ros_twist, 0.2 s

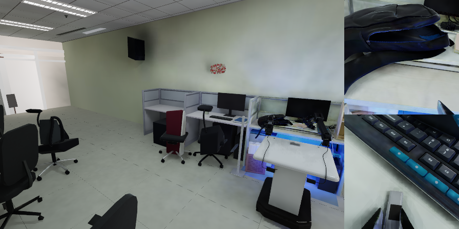R 569 -214 69, 54 -59 -60, -74 -67 -1, 19. L 243 299 167, 98 -3 -19, 1 -98 20, 88. Camera -2638 73 901, 79 56 -24, 58 -82 0

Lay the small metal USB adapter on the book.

right_twist: {linear: {x: 0.000, y: 0.000, z: 0.000}, angular: {x: 0.00, y: -0.01, z: -0.03}}
right_gripper: {position: 0.013}
left_twist: {linear: {x: 0.000, y: 0.000, z: 0.000}, angular: {x: 0.00, y: 0.00, z: 0.00}}
left_gripper: {position: 0.088}
